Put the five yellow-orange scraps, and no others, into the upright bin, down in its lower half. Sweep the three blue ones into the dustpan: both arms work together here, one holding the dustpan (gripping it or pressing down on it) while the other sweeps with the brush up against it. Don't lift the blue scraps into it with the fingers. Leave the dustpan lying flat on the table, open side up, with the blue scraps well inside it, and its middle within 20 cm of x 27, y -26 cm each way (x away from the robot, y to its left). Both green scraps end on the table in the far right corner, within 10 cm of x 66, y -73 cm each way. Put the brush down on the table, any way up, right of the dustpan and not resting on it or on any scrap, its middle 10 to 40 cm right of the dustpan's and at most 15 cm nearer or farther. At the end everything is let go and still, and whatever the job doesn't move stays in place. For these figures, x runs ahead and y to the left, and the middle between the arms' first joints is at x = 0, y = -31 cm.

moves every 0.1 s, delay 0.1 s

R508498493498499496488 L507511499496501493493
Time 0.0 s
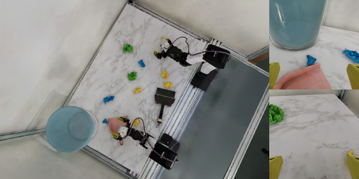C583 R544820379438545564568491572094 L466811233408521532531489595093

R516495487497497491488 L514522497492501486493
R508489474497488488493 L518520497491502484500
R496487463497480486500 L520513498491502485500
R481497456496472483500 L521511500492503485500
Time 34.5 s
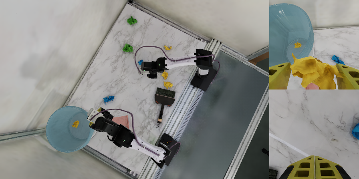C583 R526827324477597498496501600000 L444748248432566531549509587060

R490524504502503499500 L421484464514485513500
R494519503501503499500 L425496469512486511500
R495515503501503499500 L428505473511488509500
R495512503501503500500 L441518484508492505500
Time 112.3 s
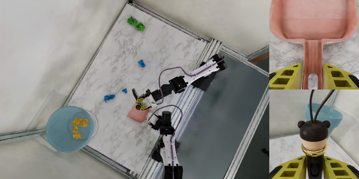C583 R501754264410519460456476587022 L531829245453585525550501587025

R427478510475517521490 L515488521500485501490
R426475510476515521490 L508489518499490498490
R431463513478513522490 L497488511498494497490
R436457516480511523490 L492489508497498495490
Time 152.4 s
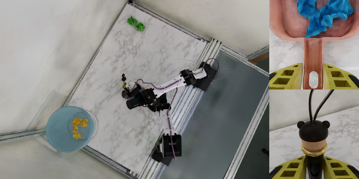C583 R486790306445542572579501561022 L528830271462591515559511580025

R504505499505502498490 L500499503
R504505499505501498490 L500499502
R503503499505501498490 L500499503
R503502499504501499490 L500499503
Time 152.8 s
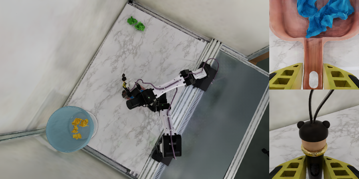C583 R486790306445542572580500560022 L528830271462591515559511580025

R503503499504501498490 L500499502
R502502499503501499490 L500499502
L500498502
R501502501 L499498502
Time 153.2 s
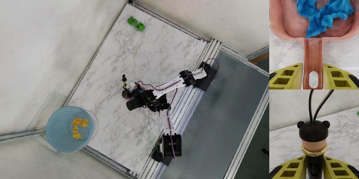C583 R486790306446540574580499559022 L528830271463591515559511580025

R501502501 L499498502
R501502500 L499498502
R500502500 L500498502
R500502500 L500499501
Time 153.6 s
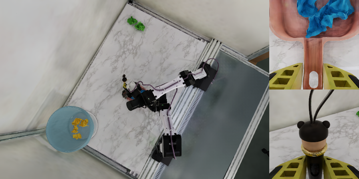C583 R487790306446540574581499559022 L528830271463591515559511580025

R500502500 L499499501
R500502500 L499498501
R500502500
R500502500
hold
hold
R500502500 L499499501
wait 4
R488494506503499501490
R476487511507498503490
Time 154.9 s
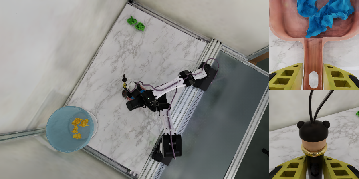C583 R486790306446540574581498559022 L528830271463591515559511580025

R478478515508499503490
R484470518507500504490
R499456515503501505490
R511444511500501507490
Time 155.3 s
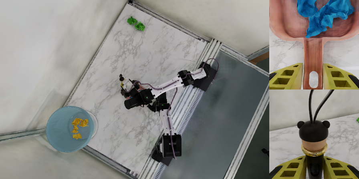C583 R483790308445537575578491561022 L528830271463591515560511580025

R519439519493499506490
R525435529487497505490
R531444549480495502490
R532461565476495498490
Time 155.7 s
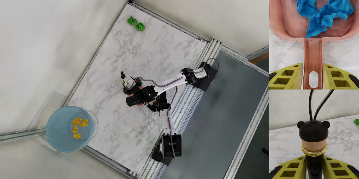C583 R487783312445542572577490563022 L528830271463591515560511579025

R536486569473495493490
R538504560471494490490
R542519538470493487490
R544524521470492486490
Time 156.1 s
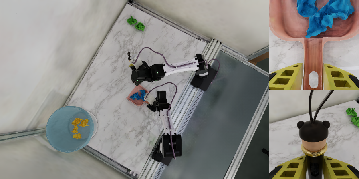C583 R500782338455565562578495563022 L528830271463591515560511579025

R544527506470492486490
R545528497471493486490
R544531489471493487490 L502491500509498505490
R544533487472494487490 L505483500518496510490
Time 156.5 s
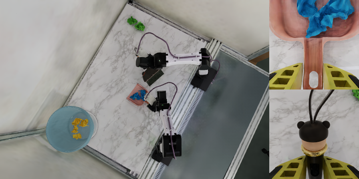C583 R514796344472587541575494566022 L528830271462591516560511579025

R544534486472494487490 L512477493527495513490
R542534485473494487490 L519471493534496515490
R536531486476495490490 L522471491537496515490
R531530488479496491490 L522473490537496515490
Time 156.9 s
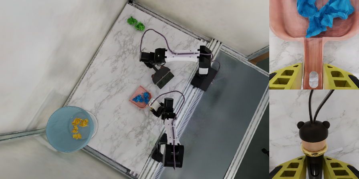C583 R529812343491598518573494568022 L535828265454583532561503579024

R520528490484497495490 L521480490531499512490
R511528493488498498490 L520485490525501509490
R504532494491498501490 L510487497518499505490
R497533496493499504490 L502487502514496503490
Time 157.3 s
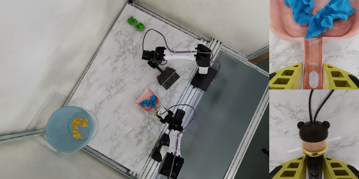C583 R538822343503600506571494570022 L544826259448568552567494574024

R494529497495500506490 L497487505511495501490
R492524497496500507490 L496489505509496501490
R493517497496500506490 L498491504507497500490
R494512497496500505490 L498491503507498500490
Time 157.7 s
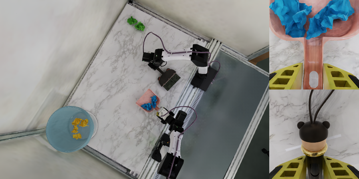C583 R540832342506600504571493570022 L544825260446564555566491575024

R494507497496500505490 L497497500496499497490
R494503497496500505490 L497503496485501494490
R495501497496500505490 L495504497477501491490
R495501497497500505490 L495503499473501489490
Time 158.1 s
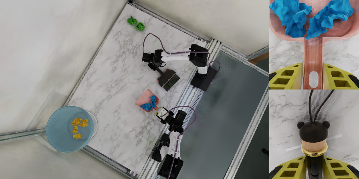C583 R540834342505600503571494571022 L543823260447566553563489577024

R495501497497501505490 L495504500471502488490
R495501498497501505490 L495507498469503487490
R495499499498501504490 L495509499472503487490
R495498501499501504490 L495509501475503488490
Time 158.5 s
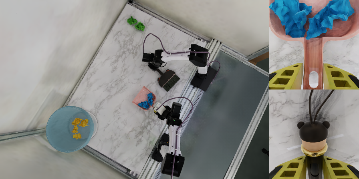C583 R540835341504600501571496570022 L539820264452579538559497581024

R495496501500500503490 L497511500481503490490
R496496501 L499512501486503492490
R497496501 L500514500490503494490
R498496501 L500516502492503494490
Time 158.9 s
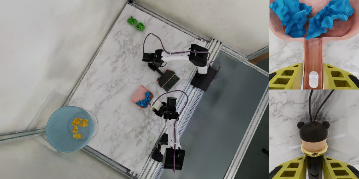C583 R539836341503600499571498570022 L536822267456586528558503582024

R498496501 L499518504493503495490
R498496501 L498519505494503495490
R499496501 L499519505495503495490
R499496501 L499518502495502495490
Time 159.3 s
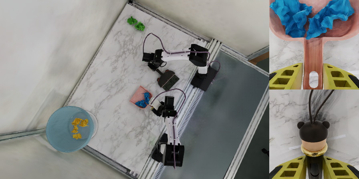C583 R539835341502600499571499571022 L534825266457587524558506581024

R501497501 L501515500496502495490
R501498501 L502513499495502496490
R502499500 L503512498495502496490
R502499500 L503512497495502496490
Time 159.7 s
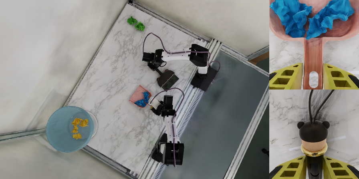C583 R538835341501600500571499571022 L534827268457587524558506581024

R502499500 L503511497495502496490
L503510497496502496490
R502499500 L503509497496502496490
L502506498498501497490
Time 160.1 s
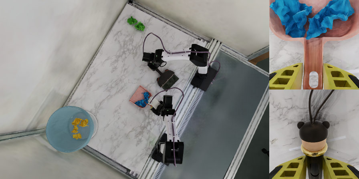C583 R538835341501600500571499570022 L534829267459589522559507581024

L502504499
L501502499
hold
hold
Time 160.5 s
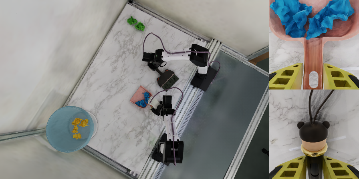C583 R538835341501600500571499570022 L535830267461590521559507580024

hold
hold
hold
hold
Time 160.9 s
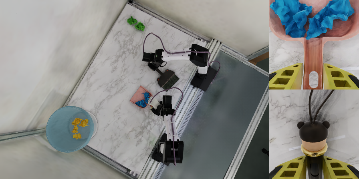C583 R539835341502600500571499570022 L535830267461590521559507580024

hold
R499500500500500501540 L499499500500500500540
R499500500500500501540 L499499500500500500540
R499500500500500501534 L499499500500500500526
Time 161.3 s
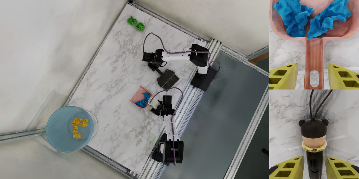C583 R539834341502600500571499570045 L534830267461590521559507580051

R499501499500500500505
R499502499
R499502499
R500502499
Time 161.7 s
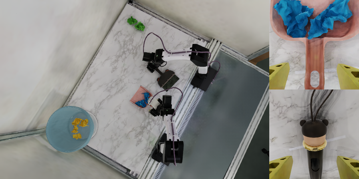C583 R539834341501600500571499570064 L534830267461590521559507580065

R500502499
R500502500
R500502500
R505489499499500498500 L504488491497499500500
R510476498499500495500 L507477482494498501500
R510462498499499495500 L511463481495499501500
R508452500499499497500 L513451483
R511448506 L507448476499501501500
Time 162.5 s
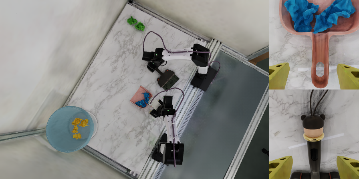C583 R539828341504600500571498570064 L536825264462591518559510580065

R515449511499498498500 L500452466498501501500
R515456517500499499500 L489459451497501501500
R512462519500499501500 L482463445496502501500
R509476512 L480470449498500501500
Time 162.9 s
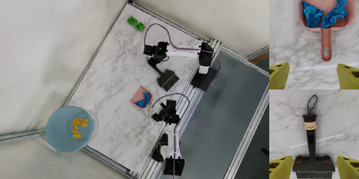C583 R540813345501600500572499569064 L536810257462590522560506580065

R507487505 L482479454498499500500
R506494499 L492493468496501500500
R504496499 L499500479495502499500
R502496499 L503504488495503499500
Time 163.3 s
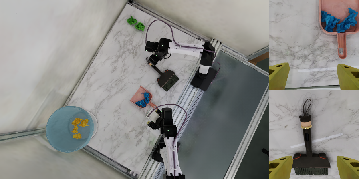C583 R541809348501600500572499569064 L529802247460588524558504581065

R502496499 L503504490496502499500
R501496499 L503503492496501499500
R500496500 L503503492497501499500
R500497500 L503502493
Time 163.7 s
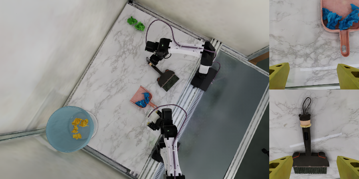C583 R542809348502600500571499570064 L529803246460589523559506580065

R499498500 L502501496
L501500498
L501499499
hold
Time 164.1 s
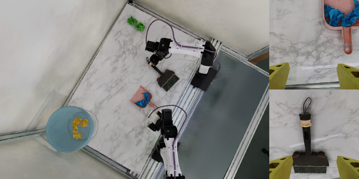C583 R542808348501600500571499571064 L530803244461590521559507580065

hold
hold
hold
hold
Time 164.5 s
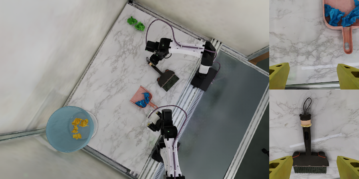C583 R542808348501600500571499571064 L530803244461590521559507580065

hold
hold
hold
hold
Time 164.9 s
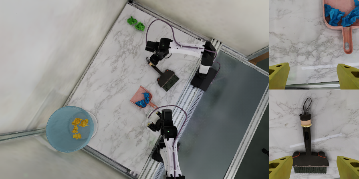C583 R542808348501600500571499571064 L530803244461590521559507580065

hold
hold
hold
hold
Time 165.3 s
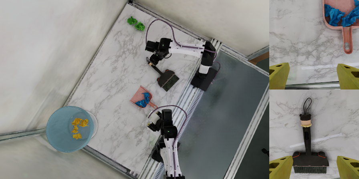C583 R542808348501600500571499571064 L530803244461590521559507580065

hold
hold
hold
hold
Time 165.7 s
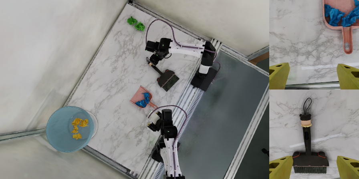C583 R542808348501600500571499571064 L530803244461590521559507580065

done
